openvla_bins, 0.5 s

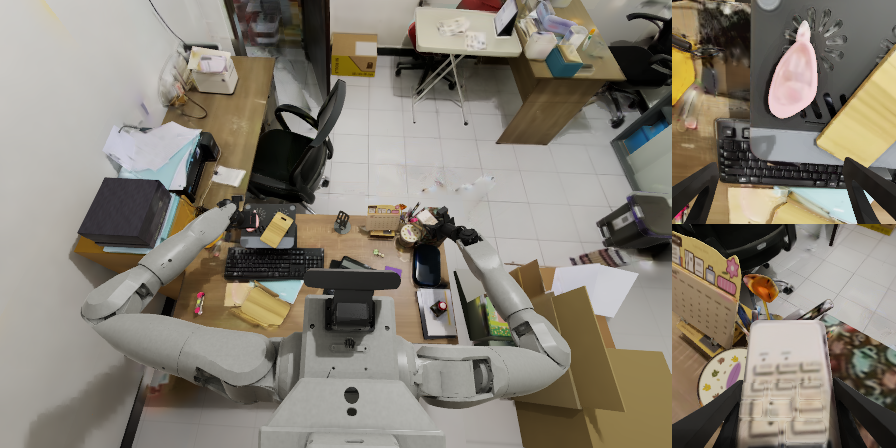R 422 -7 1335, -45 -33 83, 83 -49 25, 64. L -391 5 1267, -2 25 97, 100 -6 3, 89. Camera 1361, 1 -45 -89

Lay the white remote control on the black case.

130 120 111 128 127 129 64 128 128 128 128 128 128 255
